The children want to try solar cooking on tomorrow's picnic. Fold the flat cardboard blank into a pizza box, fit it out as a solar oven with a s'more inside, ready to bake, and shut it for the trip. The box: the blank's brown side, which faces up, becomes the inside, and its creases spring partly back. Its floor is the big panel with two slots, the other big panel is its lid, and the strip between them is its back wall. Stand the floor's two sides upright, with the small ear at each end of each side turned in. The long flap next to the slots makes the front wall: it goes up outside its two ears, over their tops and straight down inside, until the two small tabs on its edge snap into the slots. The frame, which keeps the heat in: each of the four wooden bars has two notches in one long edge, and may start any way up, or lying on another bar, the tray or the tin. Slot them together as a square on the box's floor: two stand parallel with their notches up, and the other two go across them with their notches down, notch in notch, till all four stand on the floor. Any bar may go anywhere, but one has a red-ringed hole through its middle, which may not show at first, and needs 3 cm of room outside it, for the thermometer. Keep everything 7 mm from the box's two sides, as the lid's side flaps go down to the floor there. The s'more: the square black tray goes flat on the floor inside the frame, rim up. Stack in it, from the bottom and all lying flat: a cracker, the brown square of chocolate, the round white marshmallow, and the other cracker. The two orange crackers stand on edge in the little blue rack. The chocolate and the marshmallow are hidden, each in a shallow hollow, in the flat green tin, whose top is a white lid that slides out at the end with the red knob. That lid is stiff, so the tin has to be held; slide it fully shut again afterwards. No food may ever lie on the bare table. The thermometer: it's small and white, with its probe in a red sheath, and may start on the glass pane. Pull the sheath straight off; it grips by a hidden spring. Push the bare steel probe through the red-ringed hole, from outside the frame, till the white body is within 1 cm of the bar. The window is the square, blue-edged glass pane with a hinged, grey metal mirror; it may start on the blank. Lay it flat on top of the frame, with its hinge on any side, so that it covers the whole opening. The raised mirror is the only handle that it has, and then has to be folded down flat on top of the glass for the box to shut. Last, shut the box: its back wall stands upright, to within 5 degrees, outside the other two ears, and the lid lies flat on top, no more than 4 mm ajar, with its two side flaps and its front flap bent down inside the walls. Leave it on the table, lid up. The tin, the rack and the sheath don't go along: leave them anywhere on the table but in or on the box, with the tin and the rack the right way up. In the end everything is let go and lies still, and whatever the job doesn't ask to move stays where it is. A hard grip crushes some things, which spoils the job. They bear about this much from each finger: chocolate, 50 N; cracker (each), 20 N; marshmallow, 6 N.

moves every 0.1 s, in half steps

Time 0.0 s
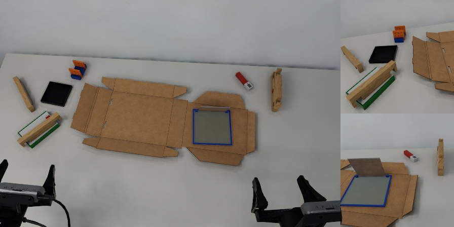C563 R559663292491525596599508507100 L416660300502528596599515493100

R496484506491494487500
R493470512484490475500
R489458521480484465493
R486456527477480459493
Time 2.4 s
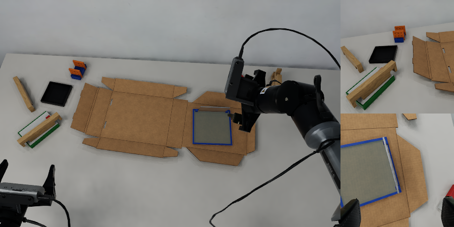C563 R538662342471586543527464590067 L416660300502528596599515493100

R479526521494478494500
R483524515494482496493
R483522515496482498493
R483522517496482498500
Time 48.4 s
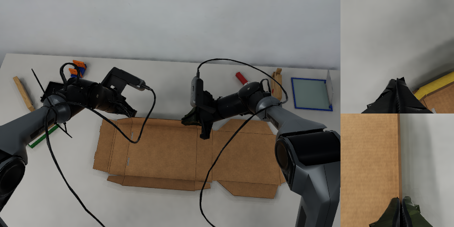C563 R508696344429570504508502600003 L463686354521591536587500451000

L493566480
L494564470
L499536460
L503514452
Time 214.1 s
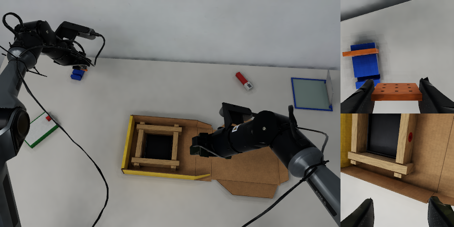C563 R515670312448584512585552507046 L428682388517593532593495463038

R439488486494490530500 L565462460503530492500
R439480488494490532505 L565460460505530492500
R439476490496490534500 L567458455507530491500
R441474492496492534500 L563460456509530491500
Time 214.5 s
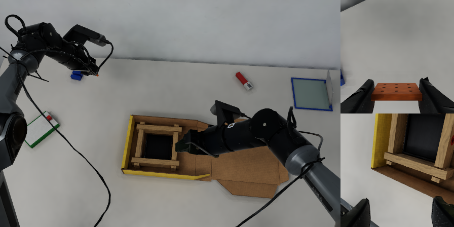C563 R506665312433573511574566509051 L439678381527592529585491448038

R443468494498492534500 L565460454509530491500
R446464496498492534500 L563460452511530491500
R448464497500492534500 L561460452511530491500
R450460501502494534508 L561460448511530489500
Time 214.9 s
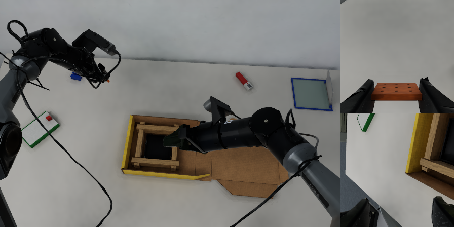C563 R499660313422562511563577511051 L449673373535589528576490436038

R452456505504496534509 L560460444511530489500
R456456507504496534505 L558462444511528489500
R468472500502496524500 L556462440513528489500
R480488495499496514500 L554464438513528489500
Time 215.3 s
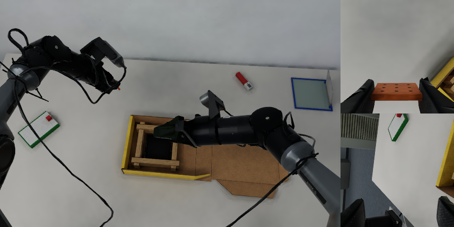C563 R493653316413547514548586514060 L459668362546585525562489422038

R487498491496494506500 L552464436513528489500
R489504489496494502500 L552464434513528489500
R491504489496494502500 L550466431515528489500
R491504489496494502500 L547466429515528489500
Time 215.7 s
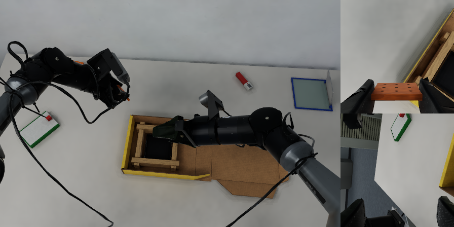C563 R493652315412546514548587514060 L467664353554581523550491414038

R493504492 L545468427515526489500
R496502494 L543470425515526489500
L541472423515526489500
L537474421517526487500
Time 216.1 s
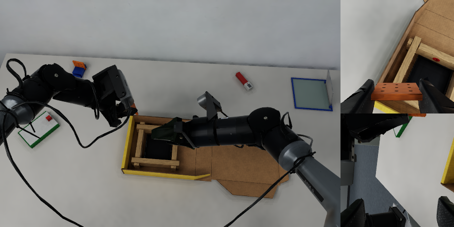C563 R492653314412545511547587514060 L475660338562576520535496406038

L533474420517526487500
L529476424517524487500
L523480446513516491500
L517484455512512493500
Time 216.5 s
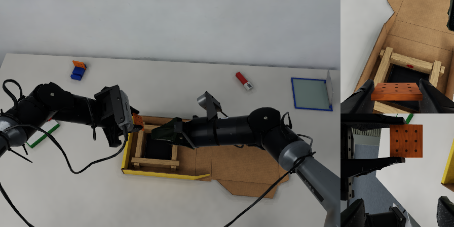C563 R492653314412545511546587514060 L479658327569570518523502403038

L511486459510510493500
L509488459510512493500
L510488465510510493500
L508490471508508493500
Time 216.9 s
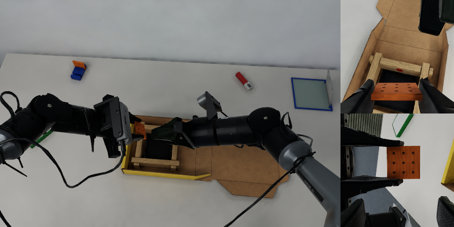C563 R492653314412545511546587514060 L480657321571568517518506402038

L508490475506506496500
L507490478506506496500
L507490480504506496500
L505490480504506496500
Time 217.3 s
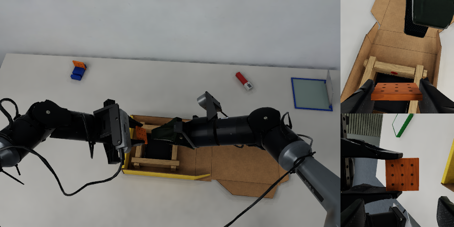C563 R492653314412545511546587514060 L481656318573567517516508402038

L505490480504506496500
L505492486504504496500
L503492492
L504492496
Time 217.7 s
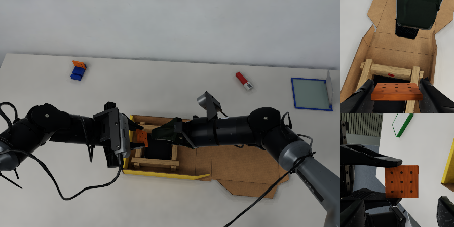C563 R492653314412545511546587514060 L482656316574565516514509401038

L502492496
L502492496
L502492496
L502494496
